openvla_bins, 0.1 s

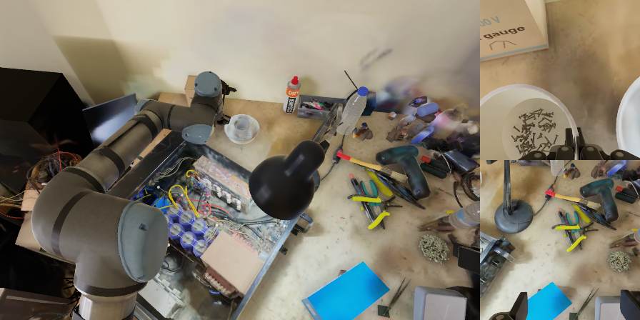R 379 142 415, 5 6 100, 99 9 -6, 88. L -100 -142 1041, -4 22 98, 97 25 -2, 5. Camera 865, 0 -53 -85

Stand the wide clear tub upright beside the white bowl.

128 128 128 128 128 128 255 128 128 128 128 128 128 7
